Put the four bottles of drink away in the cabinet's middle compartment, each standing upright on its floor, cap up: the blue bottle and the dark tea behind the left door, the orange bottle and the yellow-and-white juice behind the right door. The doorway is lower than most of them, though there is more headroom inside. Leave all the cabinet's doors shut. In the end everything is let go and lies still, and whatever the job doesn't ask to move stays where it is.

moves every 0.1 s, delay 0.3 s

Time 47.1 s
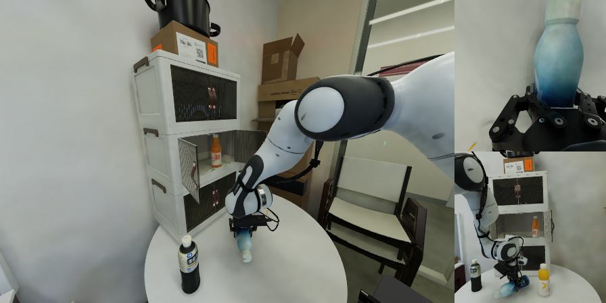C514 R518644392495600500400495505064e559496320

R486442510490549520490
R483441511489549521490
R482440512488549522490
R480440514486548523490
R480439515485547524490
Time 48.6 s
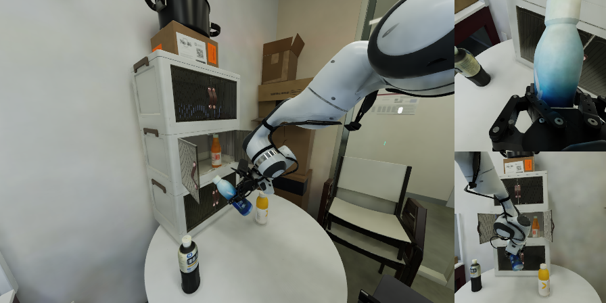C514 R501595403428566521531503595064e578477310

R475424524475529542490
R475423524475527543490
R477424524477523543490
R479426523479520541490
R482431522482516538490
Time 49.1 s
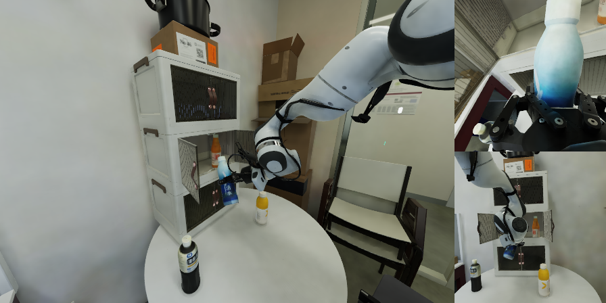C514 R492576408416539537553549569064e582474308

R485436521485514534490
R488441519488511530490
R490445518490509527490
R493451517493507522490
R495456516495505519490
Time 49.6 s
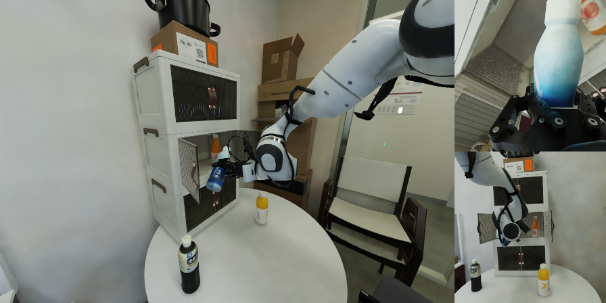C514 R485561413414515549540581544064e583473307

R498462514498504514490
R500466513499502512490
R501469512500502510490
R501470512501501509490
R501471512501501508490
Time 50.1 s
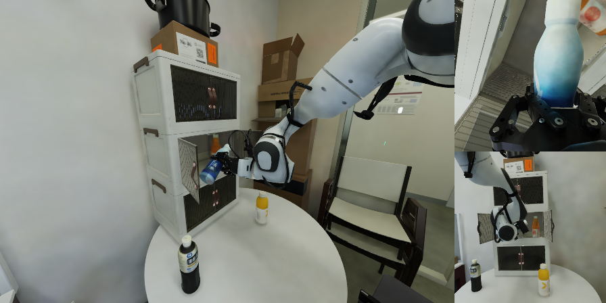C514 R482555414416507554530588536064e583473306

R500471512501501508490
R500474511501501506490
R500481509501501504490
R499489506
R498497503
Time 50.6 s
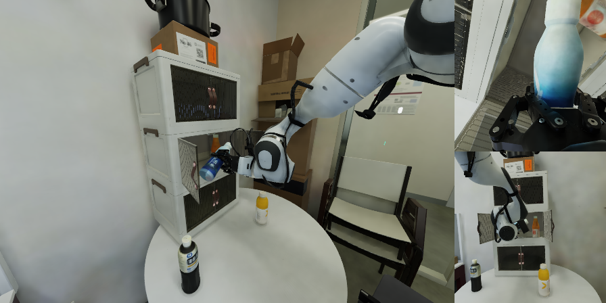C514 R483551416416502554525590536064e584473306

R498502501
R499504501
R499504501
R499505501
R492505508
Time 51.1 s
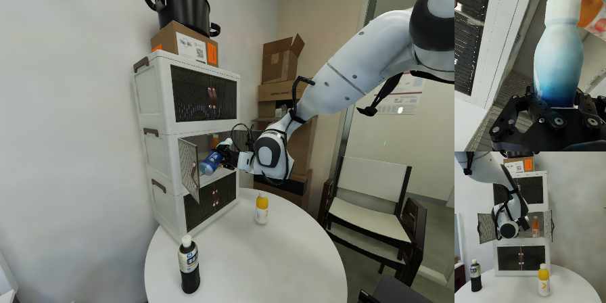C514 R483547417416500555524590536064e584472306

R484506514
R475505522
R467505528
R463506532
R461507534
R462508535
R462509535501500497490
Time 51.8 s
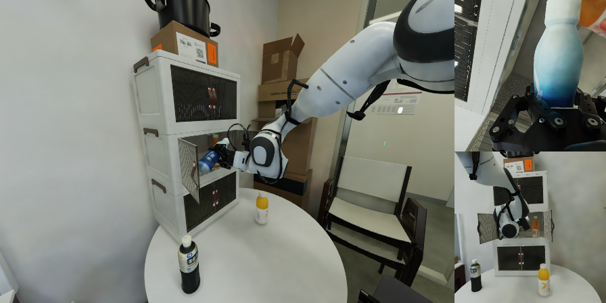C514 R477546422416499555522591535064e582476311

R463510534501500497490
R464511533502499496490
R470517528504499495490
R476523523507499493490
R483523518513500488490
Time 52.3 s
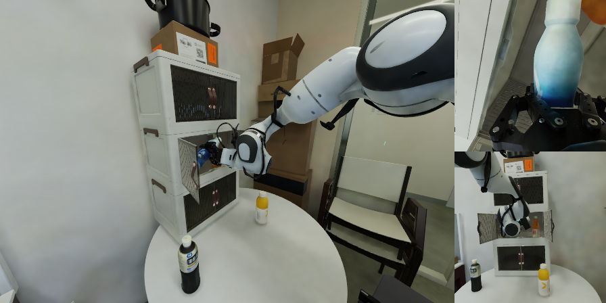C514 R465546432417498555521591535064e577485319

R486521514519500484490
R488516509525500481490
R488511505528499479490
R486509501529498479490
R483508498530497479490
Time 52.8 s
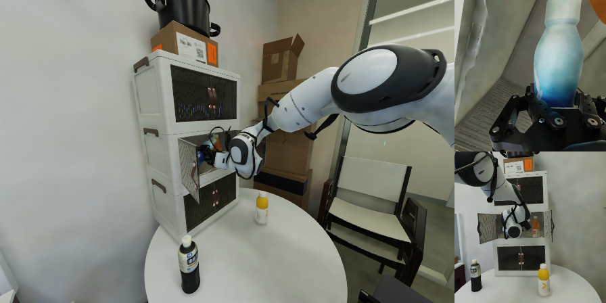C514 R460551438417498555530583547064e572493324

R479508496530495479490
R476509494530494480490
R472509493530493481490
R470509492529492482490e476513498
R469508492528491484490e476515499
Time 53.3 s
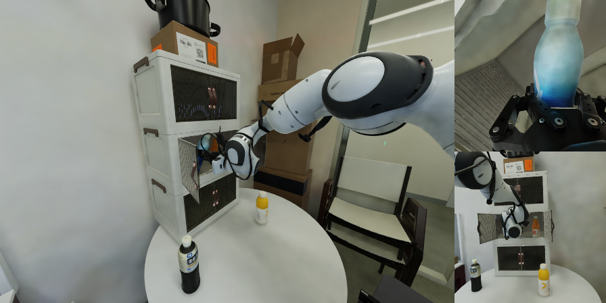C514 R456552438415500553544554572064e568495324

R468508492526491486490
R469507492523492488490
R471507493520492490490
R472508494518492491490
R472508494516492493490
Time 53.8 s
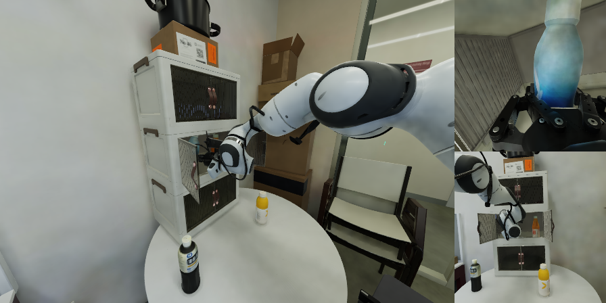C514 R446553434411500545544521587064e562497323

R469509494512492494490
R467510492509491496490
R469510493507492497490
R472510494504493498490
R480512498503495498490
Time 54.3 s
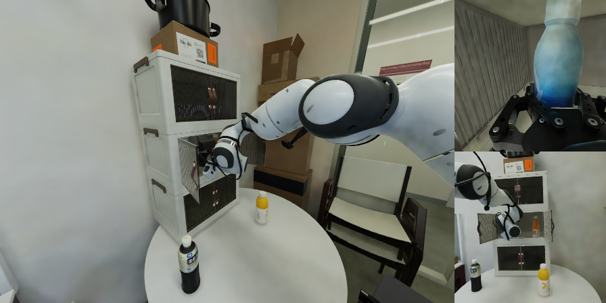C514 R437554431407500537537505593064e558502324

R487513500502496498490
R492514501501497498490
R495515501
R496514501
R495514500
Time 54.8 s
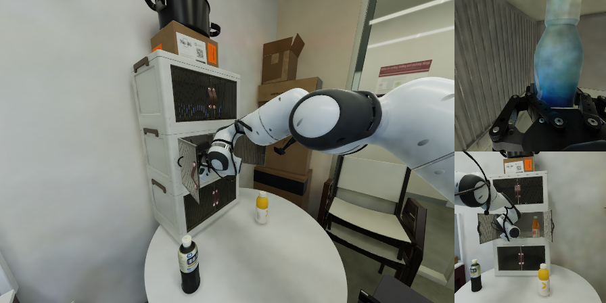C514 R431556429405500532532502595064e554507324

R495511499
R495510499
R495510499
R495510499
R495510498
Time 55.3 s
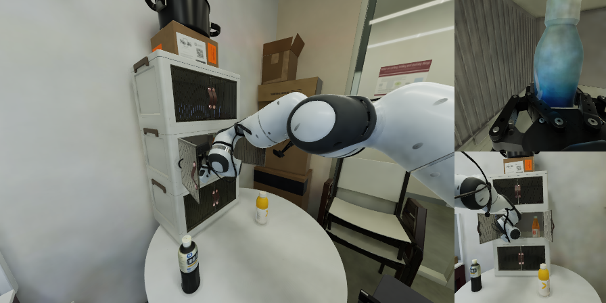C514 R431558430405499532532502595064e554508325

R495510498501498498490
R496510498
R497510499
R498510499
R500510499
R501509499
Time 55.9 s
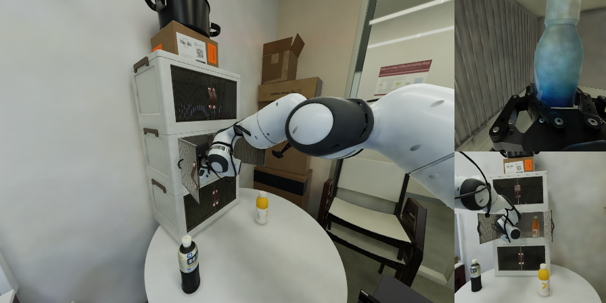C514 R430558430405500531531500595064e553509325

R501509499
R501509499
R501506499499501499515
R500502500499501499515
R500502500499501499515
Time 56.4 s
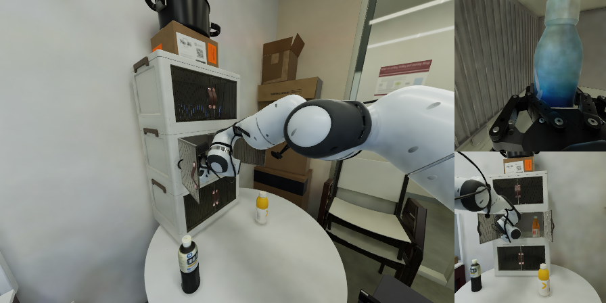C514 R429558430405499530530500595064e553510325

R500501501500501499508
R511497499
R522494497
R534490494
R545485490
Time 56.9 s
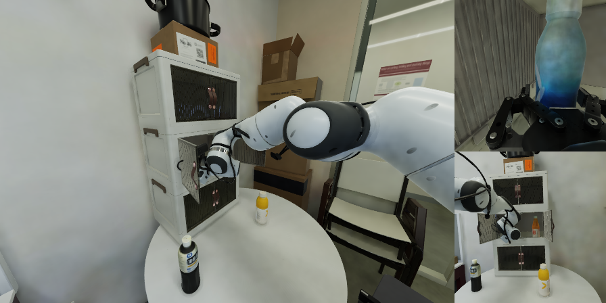C514 R429559429405500530530501595079e553510325

R562482489
R575481487
R586484482
R593487476
R590490468
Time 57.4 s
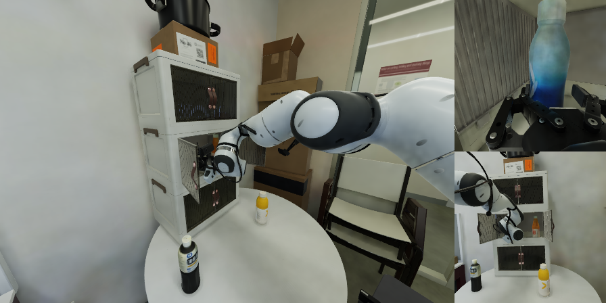C514 R440558430405499530530502595079e559503325

R584492461502500497500
R571494459503500497500
R561494459504501497500
R545502456506501496510
R533510453507501496510
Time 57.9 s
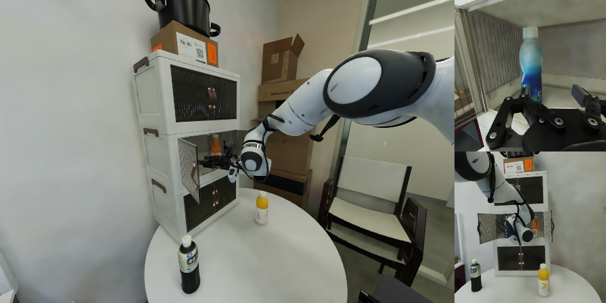C514 R469557427405499531531503595079e572490321

R524524444506500496508
R520535438505500496500
R519544432503501497500
R519549429502501497500
R518551426501502497500
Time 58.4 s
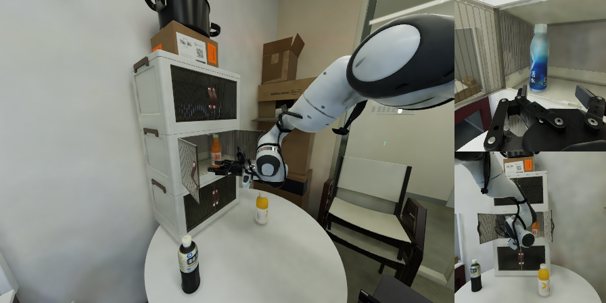C514 R478564414404501529529498596089e577483317

R517552426500502497500
R515552426500502497500
R513553427500502497500
R512555428500503496500
R511556429500503496500
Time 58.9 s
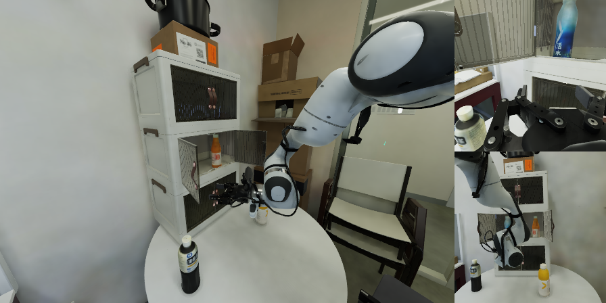C514 R482586389404506526526501596089e577483317

R510555430500503495500
R510554431501503494500
R510549437501502494500
R509544442502502494500
R508535452503502495500
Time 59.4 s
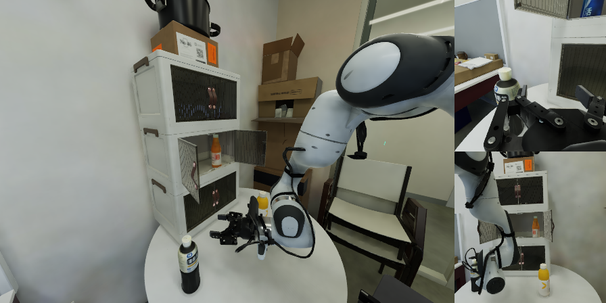C514 R484609364404512526526504596089e575489321

R507528460503502495500
R506519469503502496500
R506512476503502496500
R505504485504502497500
R505499490504502498500
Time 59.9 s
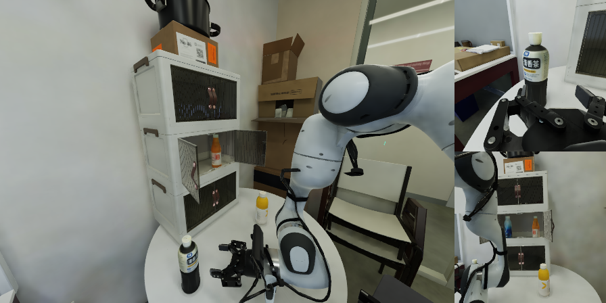C514 R485625347405517525526504596089e572496326

R504496493504502498500
R504495494504502498500
R504495494503502498500
R504495494503502498500
R504494494503502499500
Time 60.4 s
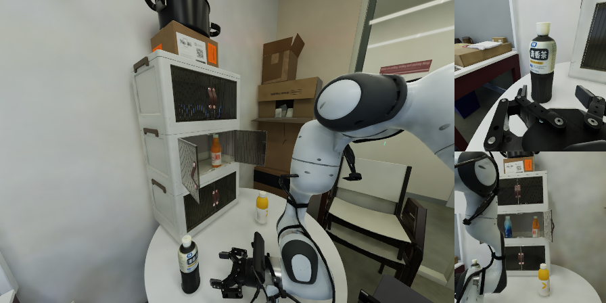C514 R485627345405518525526504596089e571498327

R503494496
R503494498
R502494501
R502495502
R501497502
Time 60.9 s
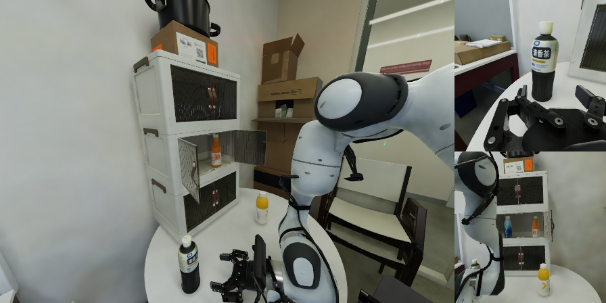C514 R486627343406518527528501596089e571498327

hold
hold
R500502500
R500502500
R500502500
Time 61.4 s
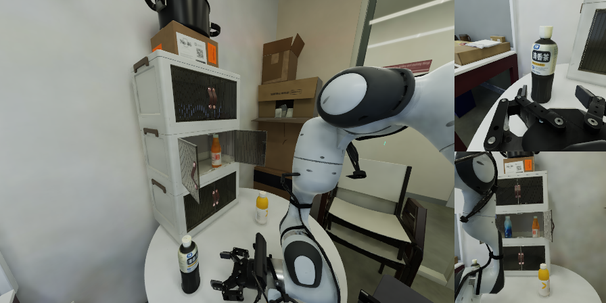C514 R486625343406518528528500596089e571496326

R499503500
R499503500
R499503500
R499503500
R499503500
R499503500
R499503500
R499502500
R499502501
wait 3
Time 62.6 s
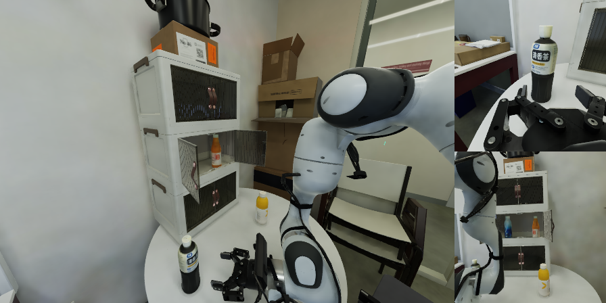C514 R487626343406518528528500596089e572496326

hold
hold
hold
hold
R490501501
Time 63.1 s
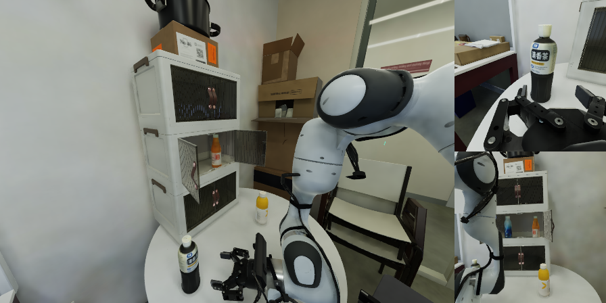C514 R486626344406518528528500596089e571497326

R479502504
R466504507
R458506510
R453509511
R450511511
R452513512
R455513512
R464512510
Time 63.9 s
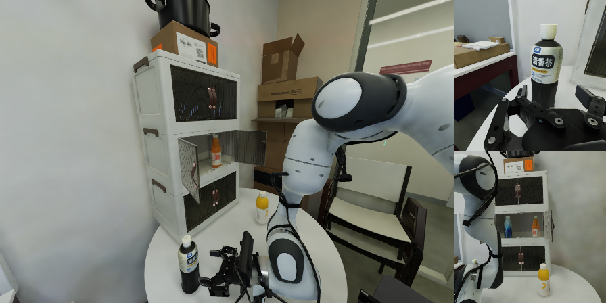C514 R473626347405517527528500596089e567500327

R472511509
R483509506
R491507504
R496505502
R498503501
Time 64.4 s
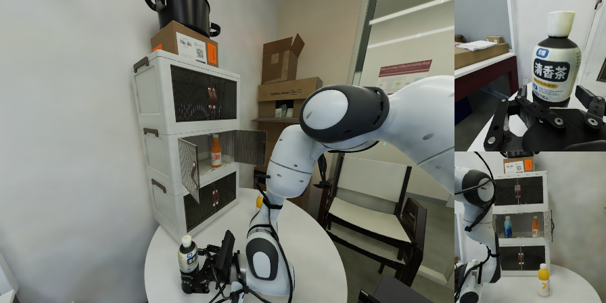C514 R460629350405517527527500596089e561505327

R498502500
R498501499
hold
hold
hold
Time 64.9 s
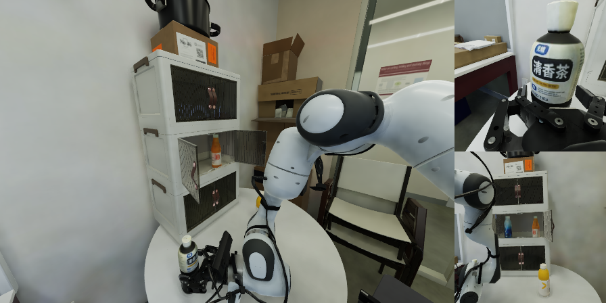C514 R459630351406518528528501596089e560507327

R502499501
R501499501
hold
R500498500
R500498499
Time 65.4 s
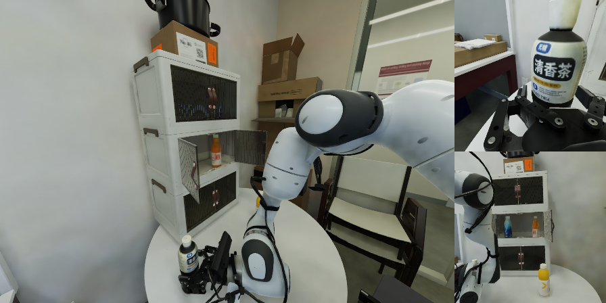C514 R459631351406518528528500596089e559506327

R500498499
R500498499
R500498499
R500498499
R500498499
R500498499
R500498499
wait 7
R501500499500500500460
R501500499500500500460
R501499500500500500460
R501499500500500500460
R501499501500500500460
R501499501500500500460
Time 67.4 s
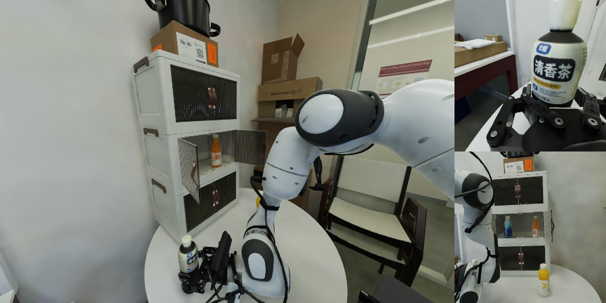C514 R459631350406518527528500596067e559506327

R501499501500500500460
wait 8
R502489500
R505478500
R506471500495501502490
R506465500490501504490
R507461506482503507490
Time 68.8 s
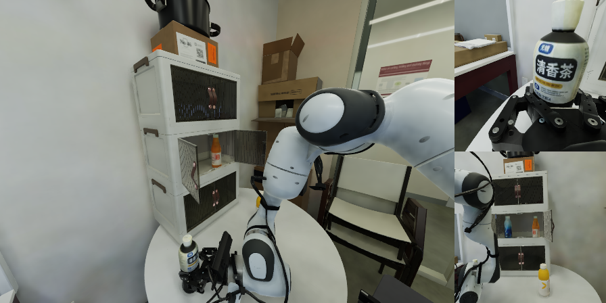C514 R460630350406519528528500596066e560504326

R509459512475504510490
R514453525471506512490
R518449536469507513490
R521441549471507512490
R523436556474507512490
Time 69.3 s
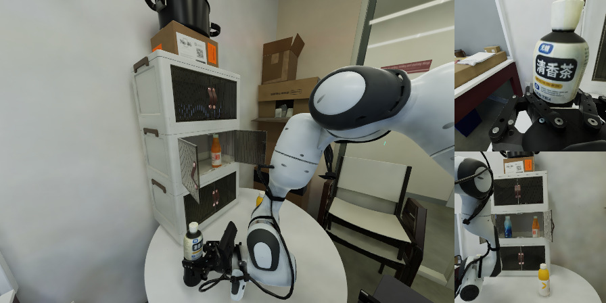C514 R464619354406517529532523592066e566496324

R523430561478506510490
R522428562480506509490
R519426562483505508490
R516424563484505507490
R513423564485506507490
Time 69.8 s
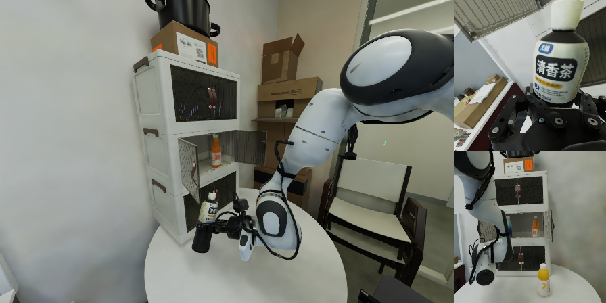C514 R475600375407514534536555575066e577485319

R512423564486507508490
R510424563486508508490
R509427562486508509490
R506434558487508509490
R503440554489507509490
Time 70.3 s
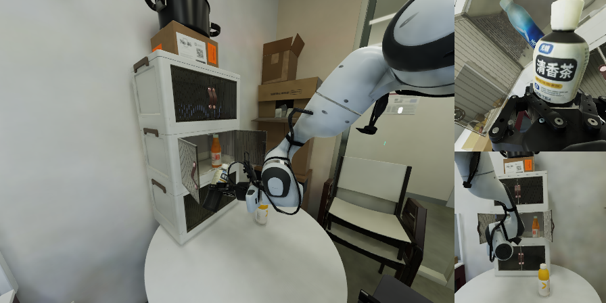C514 R484574398410514541538571559066e583475310

R499450546490506509490
R497457541492505509490
R495467533494504507490
R494473528495503506490
R493481520497502504490
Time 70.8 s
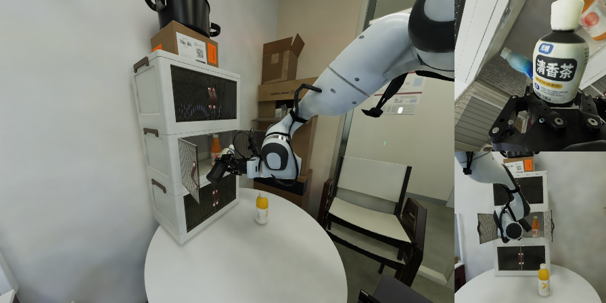C514 R489555415413512548536582544066e585472305

R492486515499501504490
R492489512
R493491511
R493491511
R493491511
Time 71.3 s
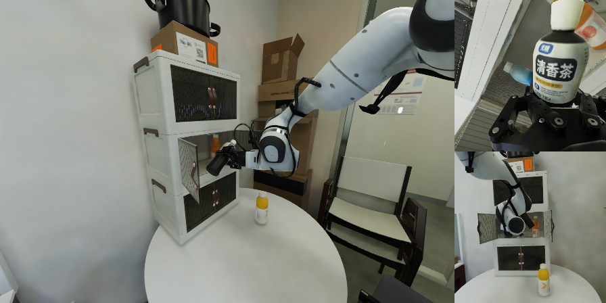C514 R489551419414512550535585540066e585472305

R494492511
R495495509
R497499507
R499502504
R500502501
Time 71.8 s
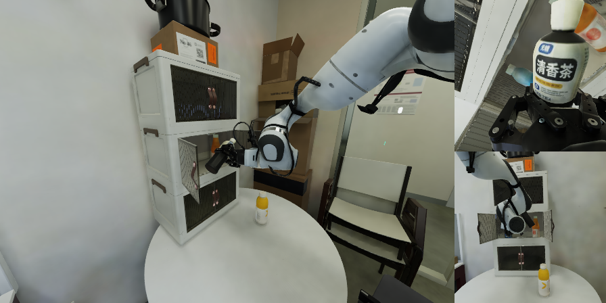C514 R488548421414509550533585541066e585472306

hold
R500500498
R500499498
R500499498
R501499498
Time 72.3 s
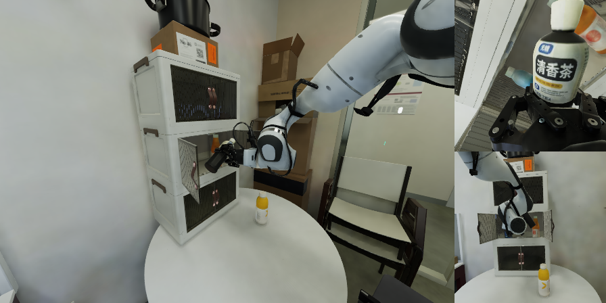C514 R487549422414509550532586540066e584474308

R501499498
R493499505
R485499512
R476499520
R468501526
R463504530
R461507532
R461508534
R461508535
R466514533
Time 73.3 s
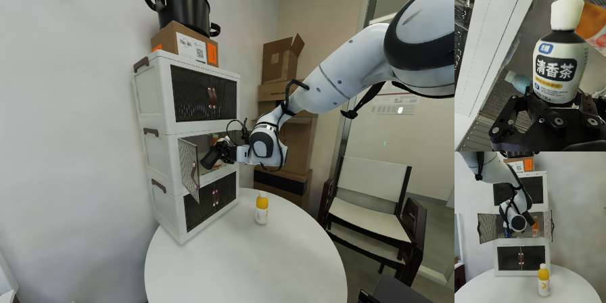C514 R479547429414509550533585541066e582478313

R470520529
R476521524504500496490
R480520520509500492490
R484515515517500486490
R487511511522500482490
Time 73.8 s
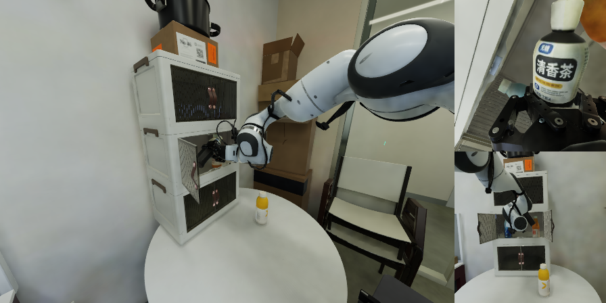C514 R469549438414509550533585541066e576487320

R489509505526500479490
R490508502527500478490
R490508498527500478490
R490508496527500478490
R490506493528500478490
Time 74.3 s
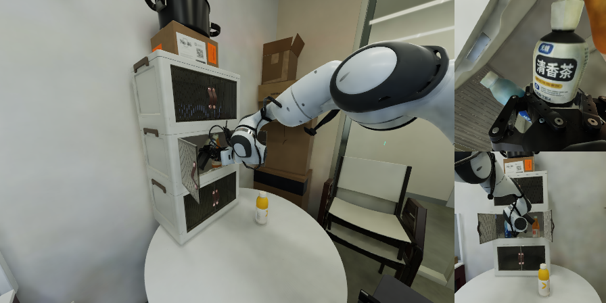C514 R466552442416514553549564560066e571491322

R490505491528501478490
R491503489525501480490
R491502487523501481490
R491503486519500484490
R492505485517500486490
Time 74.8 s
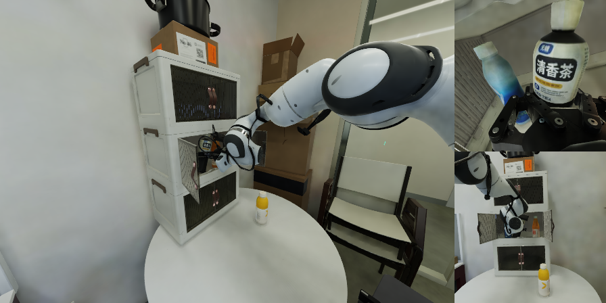C514 R462555440420517558561527575066e566491320

R492509483511500490490
R493513482507501493490
R496514485504501496490
R500513489502501497490
R502511493
